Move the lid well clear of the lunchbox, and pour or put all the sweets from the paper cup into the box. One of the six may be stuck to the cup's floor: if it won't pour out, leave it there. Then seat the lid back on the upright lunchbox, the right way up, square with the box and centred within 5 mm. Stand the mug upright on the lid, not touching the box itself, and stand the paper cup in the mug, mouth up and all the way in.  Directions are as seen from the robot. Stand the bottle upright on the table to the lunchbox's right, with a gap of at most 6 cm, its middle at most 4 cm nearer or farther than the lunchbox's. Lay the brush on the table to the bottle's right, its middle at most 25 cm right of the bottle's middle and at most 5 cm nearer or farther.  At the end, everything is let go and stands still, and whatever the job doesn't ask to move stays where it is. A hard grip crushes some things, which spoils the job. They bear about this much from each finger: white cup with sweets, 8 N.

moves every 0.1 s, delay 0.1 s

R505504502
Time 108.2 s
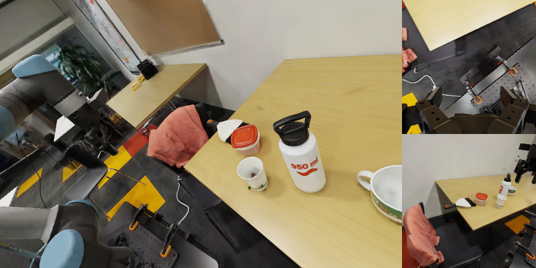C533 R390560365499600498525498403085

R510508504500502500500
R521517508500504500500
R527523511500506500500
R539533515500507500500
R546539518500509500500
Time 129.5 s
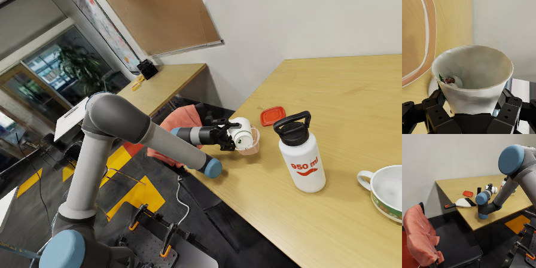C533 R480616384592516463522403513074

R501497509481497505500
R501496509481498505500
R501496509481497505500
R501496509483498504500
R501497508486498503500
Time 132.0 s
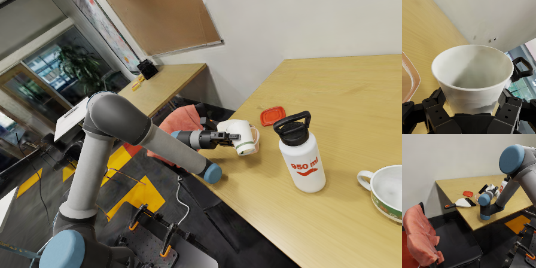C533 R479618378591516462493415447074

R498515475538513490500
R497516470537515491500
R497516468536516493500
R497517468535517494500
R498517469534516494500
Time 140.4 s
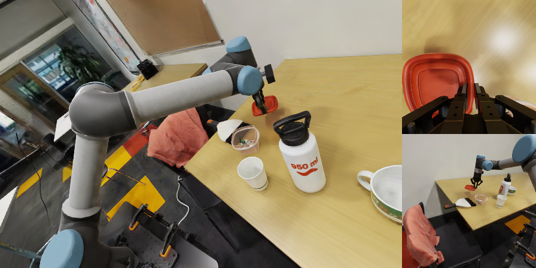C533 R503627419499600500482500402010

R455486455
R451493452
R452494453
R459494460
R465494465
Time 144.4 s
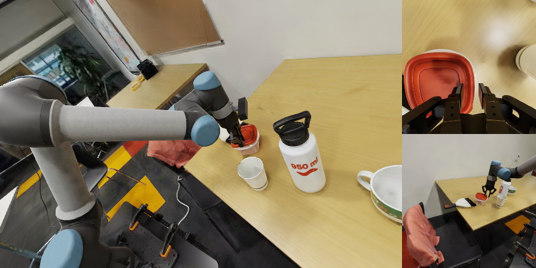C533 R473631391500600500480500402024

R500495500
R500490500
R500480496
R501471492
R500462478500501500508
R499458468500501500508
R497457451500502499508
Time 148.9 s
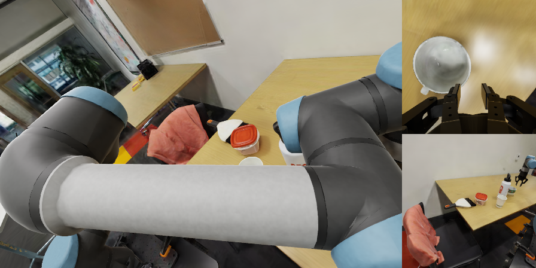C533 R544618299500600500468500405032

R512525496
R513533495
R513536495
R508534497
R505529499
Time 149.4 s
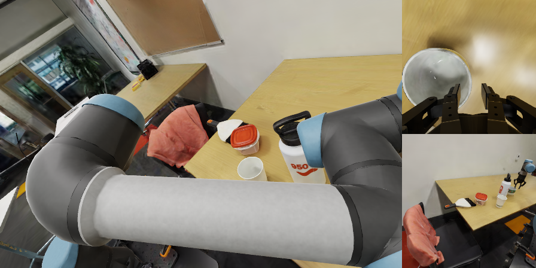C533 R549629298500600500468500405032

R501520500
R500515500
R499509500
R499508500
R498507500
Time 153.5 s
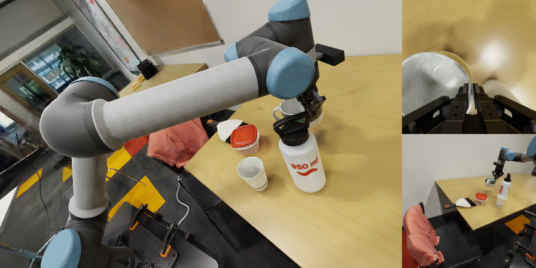C533 R531608371499600500520500402008

R443492540500486499492
R439492534501486499492
R433492524501487499492
R431491519501487499492
R439492514500489498492
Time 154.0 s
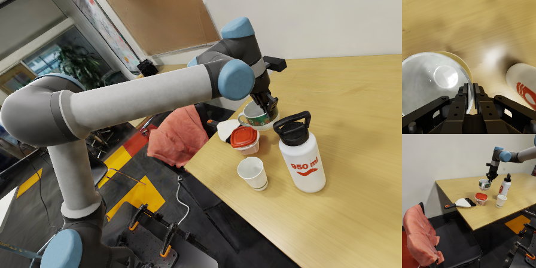C533 R503608387498600500540500409008

R448492512500490498492
R465493509501493498492
R474493506501495499492
R489494504
R496494503
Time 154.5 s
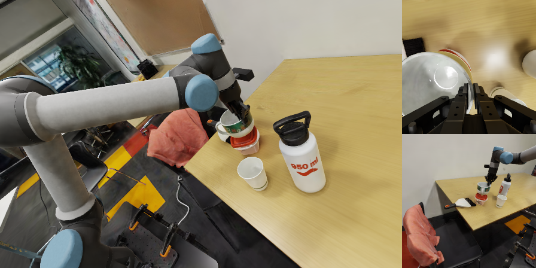C533 R484607391499600500551500414008

R501494502
R501494502
R501494502
R501494502
R501495501
R501497501
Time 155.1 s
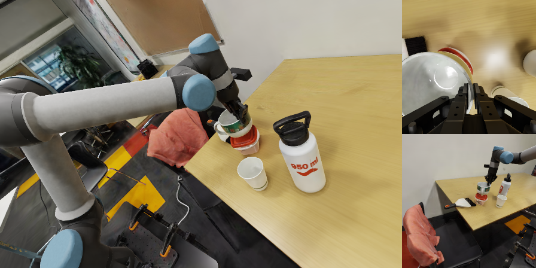C533 R483607391499600500552500414008

R501498501
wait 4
R500503500
R500507500
R500514500
R499520500
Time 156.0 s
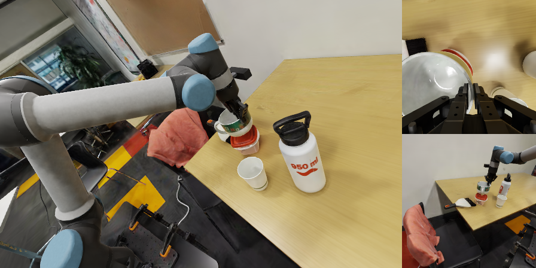C533 R484607392501600500552500414008

R498522499
R498522499
R498517499
R498513499
R497508499
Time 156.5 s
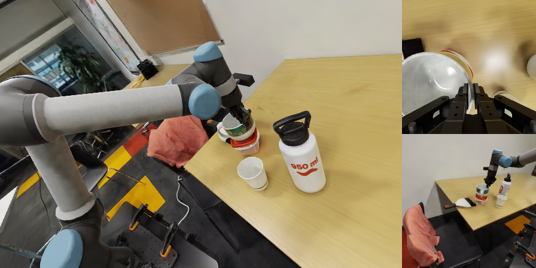C533 R484613392501600500552500414008

R497507499
R497507499
R498507499
R499505499
R499502499
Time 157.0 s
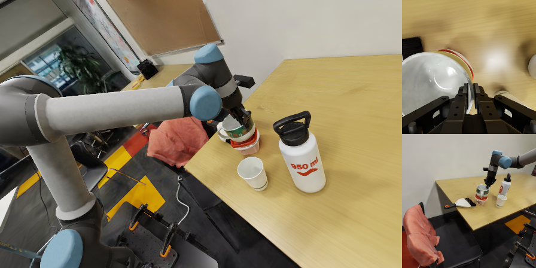C533 R484614392500600500552500414008

hold
hold
hold
R500501500500500500524
R500501500500500500524
R500501500500500500524
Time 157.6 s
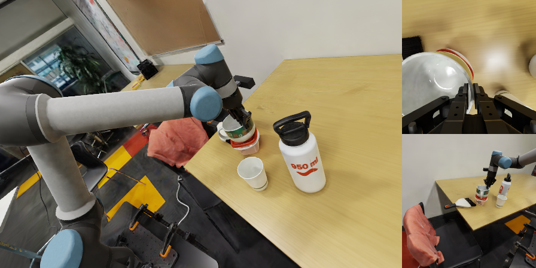C533 R483615392500600500552500414014

R500501499500500500513
hold
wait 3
R500495500
R500491500
R500481500
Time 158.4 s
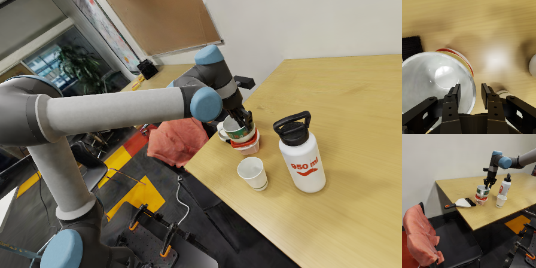C533 R483614392500600500552500414032

R500473500
R495466494501503496500
R490464489501505493500
R481471478502511487540
R476479472503514484540
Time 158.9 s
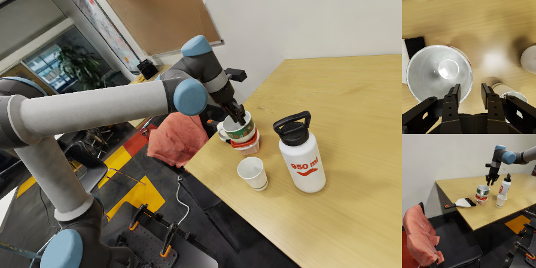C533 R480603389505600501548498412033

R468498464504519479540
R466511462504521476540
R466529462505523474528
R470537465505523474516
R473547470505523474500
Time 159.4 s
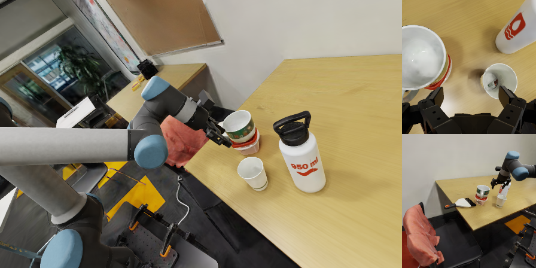C533 R466608373538592500517492402083

R475551472504522475500
R479547477504519479500
R482540480503516483500
R488527487502511488500
R491520491502508491500
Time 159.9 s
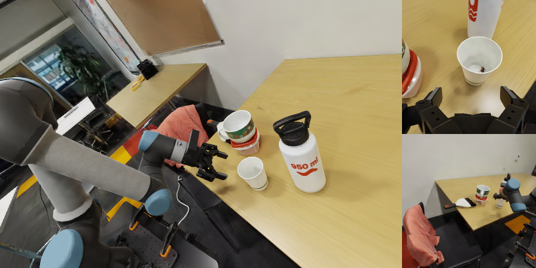C533 R456627362566575489485498401085

R496509496501504496500
R498505499
hold
hold
hold
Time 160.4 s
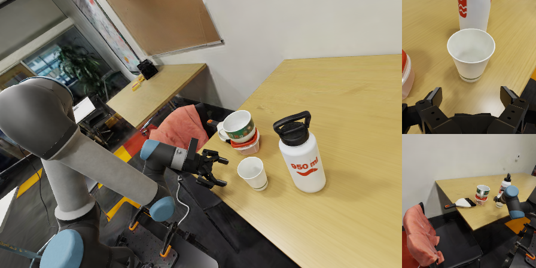C533 R455631360569571486480500402085

hold
R503502499
R507504498
R514509497
R519512496
R526515495
R529514494
R530511494
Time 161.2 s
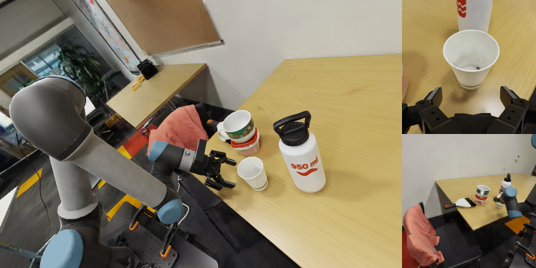C533 R462636359569571486480500402085

R527508494
R522504495
R518503496
R511501498
R507501499
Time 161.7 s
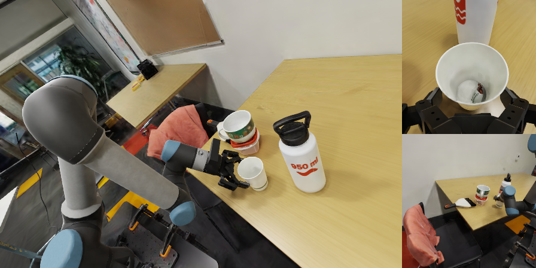C533 R472638357569571486480500402085

R503501499
R502501499
hold
hold
R502500500500500500495
R502500500500500500495
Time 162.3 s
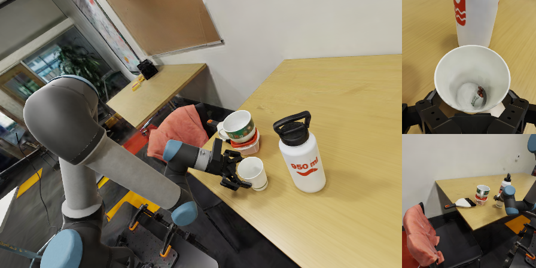C533 R473639356569571486480500402085

R501500500500500500495
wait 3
R500498499
R500496499
R500488500
R500481500
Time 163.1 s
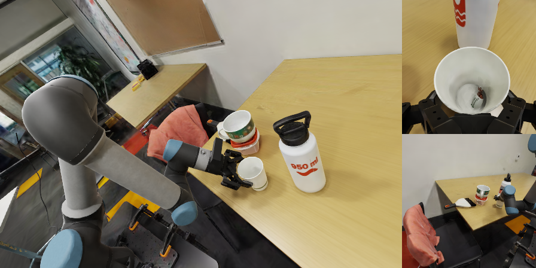C533 R474638356569571486480500402080

R500468503
R500460506
R500447514500499499500
R500442518
R501434526500498499500
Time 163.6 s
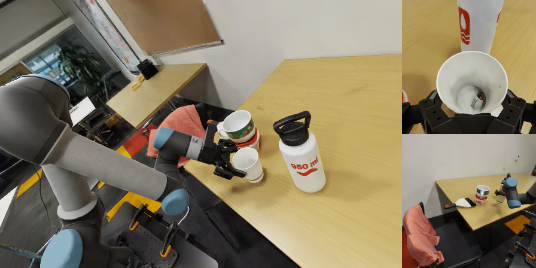C533 R474622359569571486480499402080

R502432530501498499500
R502430535501497499500
R502431535
R501440540500498499500
R502450543500498499500
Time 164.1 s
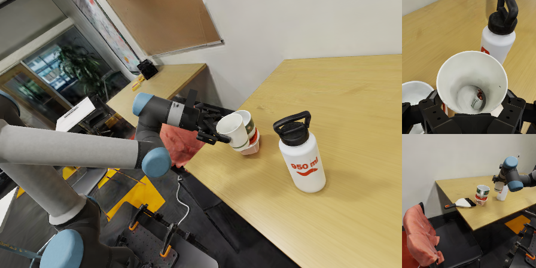C533 R475594373569571488484500401080

R502470551
R502483554501498500500
R501500553
R501508548500498500500
R501510535
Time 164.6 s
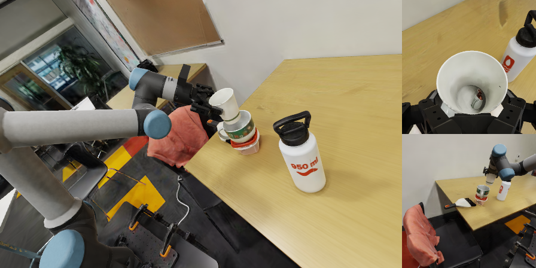C533 R476585395570571491487500401080

R501507526
R500503512
R500501506
hold
hold
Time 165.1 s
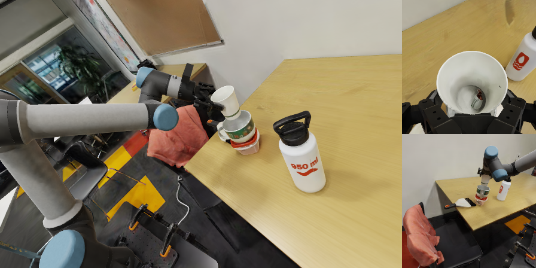C533 R476588404570571491488499401080

hold
R500502500
R500506500
R500516500
R499524500
R499533500
R499537500
R499538500
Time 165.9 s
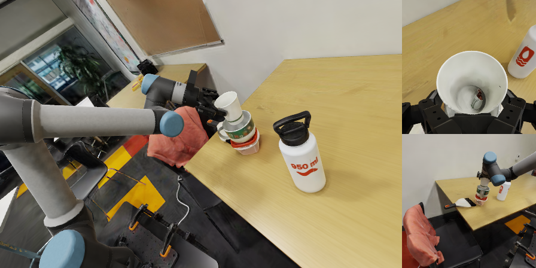C533 R476596404570571491488500401080

R499535499
R499528499
R499522499
R499513499
R499508499
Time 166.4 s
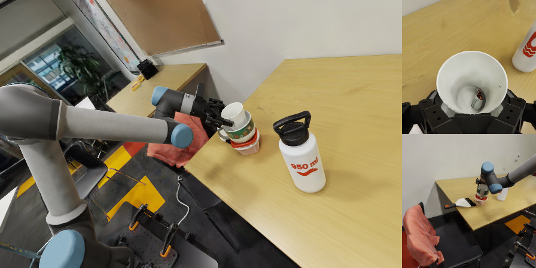C533 R476609404570571491488500401080

R499504499
R499503499
R499502499
R499502499
hold
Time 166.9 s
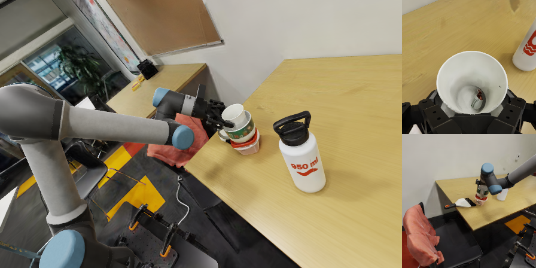C533 R476610404570571491488500401080

hold
hold
R500501500500499500505
R500501500500499500505
R500501500500500500505
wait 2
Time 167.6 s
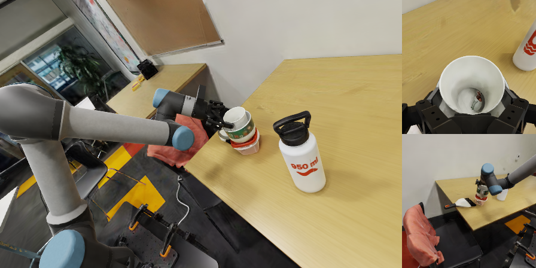C533 R476610404570571491488500401085

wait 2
R495498501
R490496502
R479492503
R471488503
R462483502500500499500
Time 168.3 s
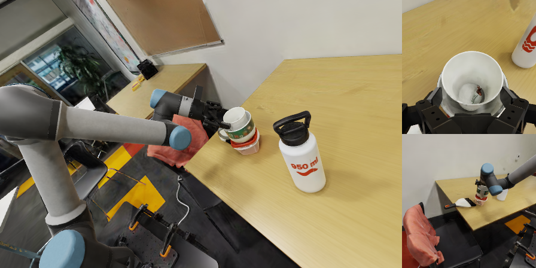C533 R471609404570571491488499401085

R458480501500500498500
R470478491500499495500
R483477481500499492500
R507476464500499488500
R521474455499499485500
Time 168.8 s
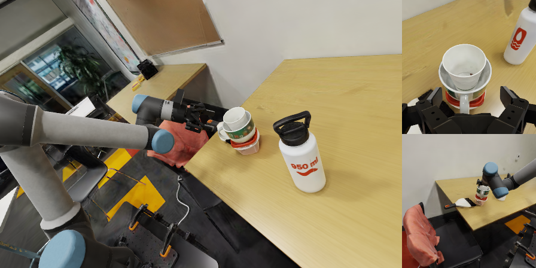C533 R459601401575566492489500401085

R537475444498499483500
R542476441498499483500
R545482437499500485500
R545486437499499487500
R545493437499500490500
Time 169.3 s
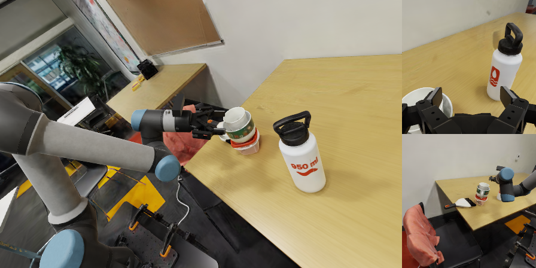C533 R475591376589545492491501400085

R545497438499499492500
R540500445499500495500
R534500452499499496500
R524500467
R517500476500500498500
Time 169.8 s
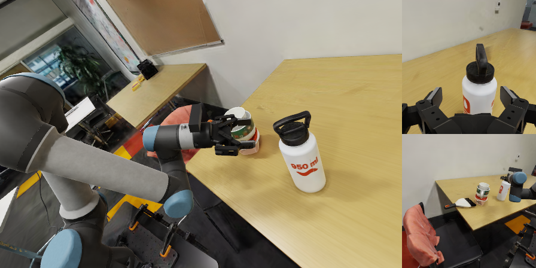C533 R493590351593536492491500400085

R508500490
R504500495
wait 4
R504501500
R507502500
R515505499
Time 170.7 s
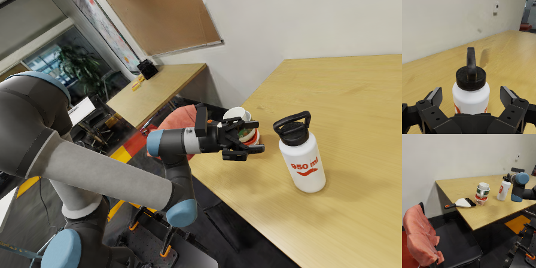C533 R497590346594535492491500400085

R520507498
R528510497
R531512497
R531512497
R527511498
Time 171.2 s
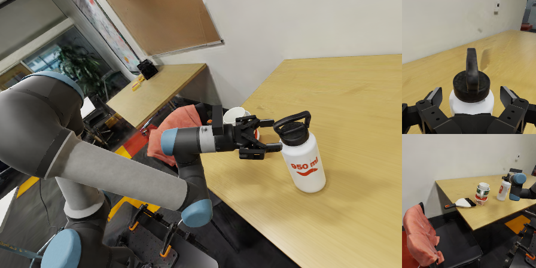C533 R508594345594534492491500400085

R520508498
R516506498
R510503499
R506502499
R502501500
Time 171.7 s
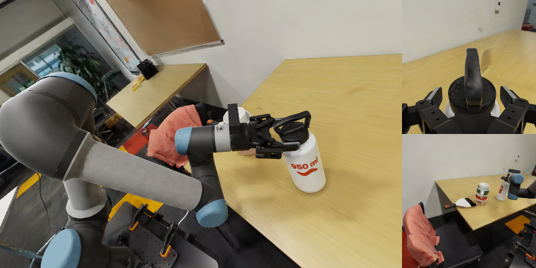C533 R516597345594534492491500400085

R501501500
hold
hold
R501501500500500500460
R501501500500500500460
R501501500500500500460
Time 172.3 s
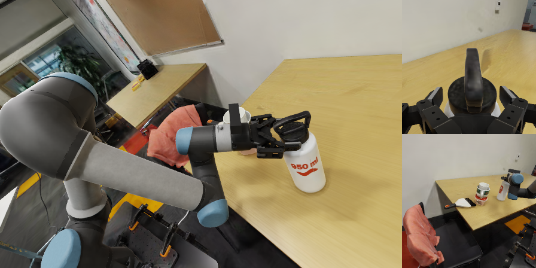C533 R516597345594535492491500400076

R500500500500500500460
R500500500500500500460
R500500500500500500460
R500496500500500500460
R500492500
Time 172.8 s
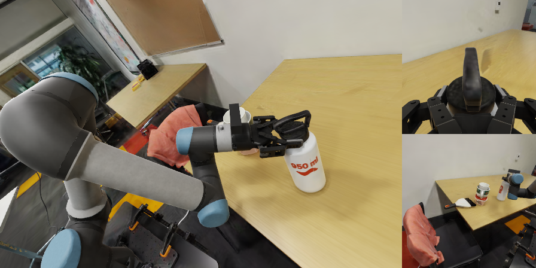C533 R516597345593535492491500400064

R499485505500499500490
R497480511
R493477527500496499490
R490478539500493499490
R486483558500490499490
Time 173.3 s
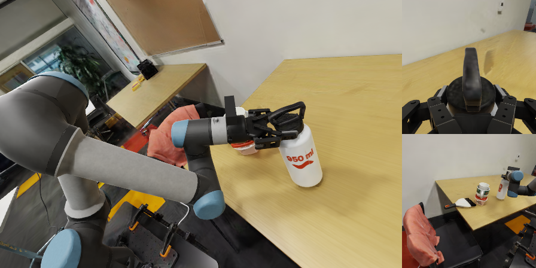C533 R515592350593535495494500400064

R483487568500489499490
R483495570500489499490
R485501563501490499490
R489509546501492499490
R492512535500494499490
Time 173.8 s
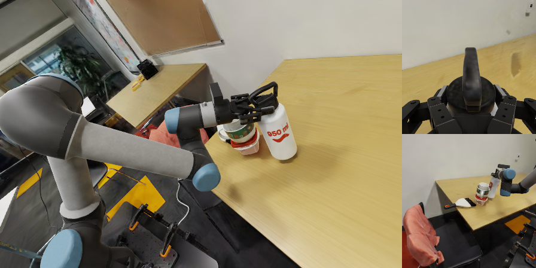C533 R508590378593535510510500401064

R496514517
R499514509
R500509502
R500504501
hold
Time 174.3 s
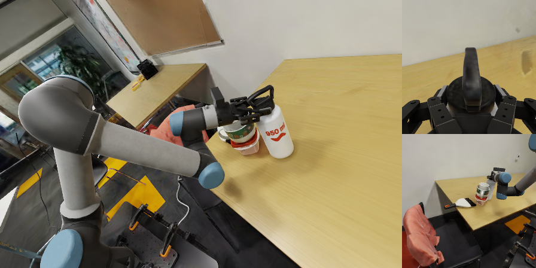C533 R507596385593535513514499401064

hold
hold
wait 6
R500500500501500500521
R500501500501500500521
R500501500500500500521
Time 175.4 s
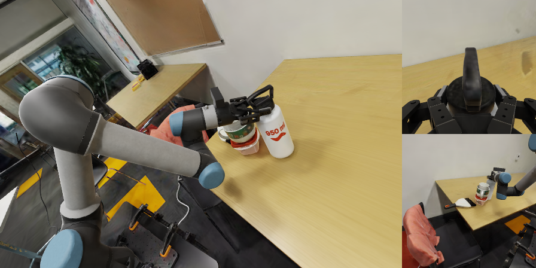C533 R507596385593534513514500401067

R500501500500500500515
hold
hold
hold
hold
